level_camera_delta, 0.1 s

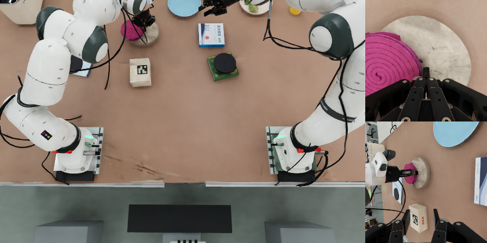R 96 878 815, -77 64 1, 64 77 -1, 43. L -216 1077 877, -5 100 0, 99 5 13, 0. Camera 1121, 0 96 29, 100 0 0

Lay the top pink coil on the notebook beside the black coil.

R500500500500500500501 L517483501499500500499
